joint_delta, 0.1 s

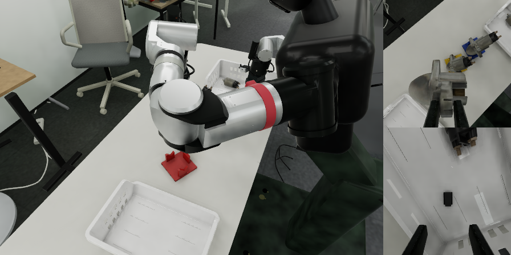R joints 3 -50 1 -107 -43 74 -53, 216 -404 98, 8 -3 -100, -39 -92 0, 55. L joints -86 71 -51 -112 87 76 67, 404 122 405, 24 -30 -92, -66 -74 7, 17. Camera 41 691 913, 31 -61 -73, -89 -45 0

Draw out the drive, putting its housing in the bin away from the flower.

L497499498500492500495484
